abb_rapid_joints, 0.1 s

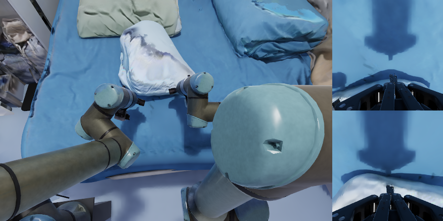R joints 85 -74 135 -180 -82 -14, 535 -180 62, 49 11 -86, -21 98 0, 0. L joints 40 -78 133 -172 -78 -24, 480 35 79, 45 -19 -87, 38 92 0, 0. Camera 84 -18 759, 43 -12 -89, -12 -99 7
T_ROB_R: MoveAbsJ [84.9,-74.3,134.8,-180.0,-81.9,-14.3], vmax, fine, tool0;
T_ROB_R: g_MoveTo 0.1;
T_ROB_L: MoveAbsJ [40.4,-78.0,133.0,-171.9,-78.0,-23.5], vmax, fine, tool0;
T_ROB_L: g_MoveTo 0.0;

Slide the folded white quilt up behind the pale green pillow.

T_ROB_R: g_MoveTo 0.4;
T_ROB_L: MoveAbsJ [39.3,-77.4,132.3,-171.8,-76.6,-25.4], vmax, fine, tool0;
